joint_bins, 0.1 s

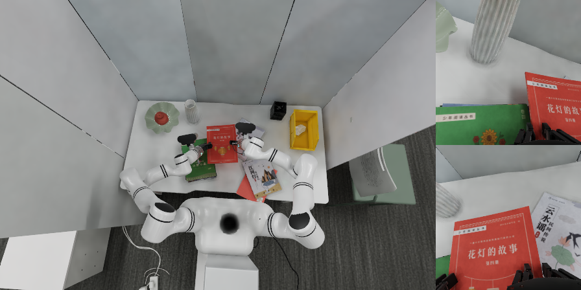R joints 59 102 -132 -78 -135 -67 248, 418 -33 112, 35 19 -92, 3 -98 -19, 21. L joints -28 -90 136 103 157 54 -262, 401 125 105, 54 -26 -80, 9 -93 37, 14. Camera 16 49 1310, 30 1 -95, 6 -100 0

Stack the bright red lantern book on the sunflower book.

133 137 126 130 125 127 131 78 148 131 123 140 134 130 136 50
